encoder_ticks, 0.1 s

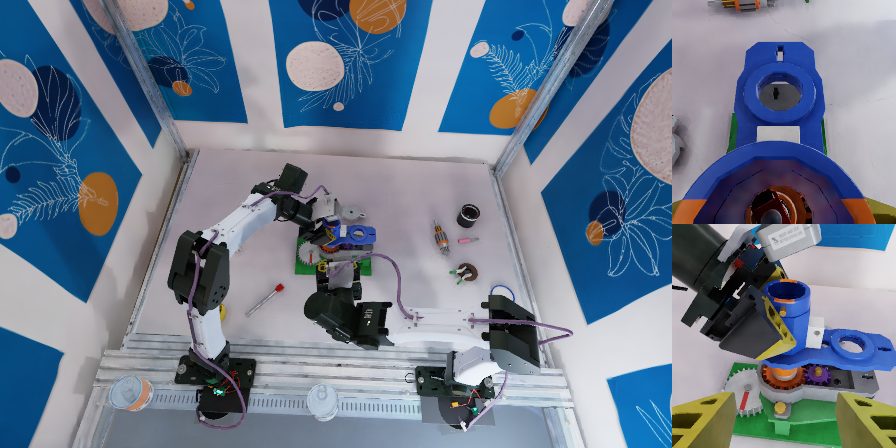R joints 79 87 56 -8 67 35, 218 13 222, 96 13 -25, 14 -99 1, 47. L joints -23 106 87 -43 44 53, 353 28 170, 2 -76 -65, -100 -3 0, 50. Camera -165 18 991, 55 0 -84, 4 -100 3
2949,3035,2690,1958,2813,2450,47,1781,3254,3034,1560,2548,2656,50

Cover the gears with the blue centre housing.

2949,3035,2690,1958,2813,2450,47,1782,3252,3039,1564,2538,2647,36
